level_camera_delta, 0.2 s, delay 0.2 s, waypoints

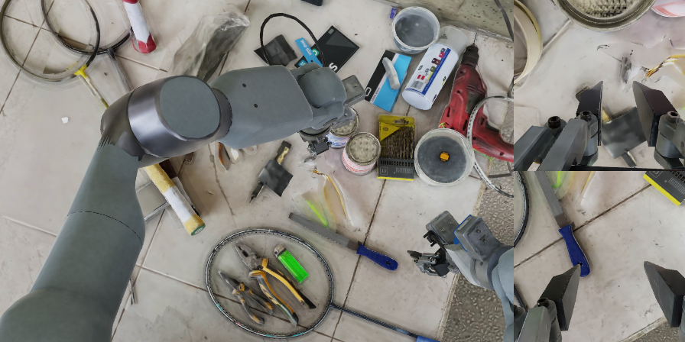R 300 1330 205, -31 90 31, 74 3 67, 56. L 104 1391 408, 4 100 2, 47 0 -88, 25. Camera 1452, 0 97 25, 100 0 0

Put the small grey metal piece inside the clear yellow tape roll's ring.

R500500500500499500501 L503501489498515504501
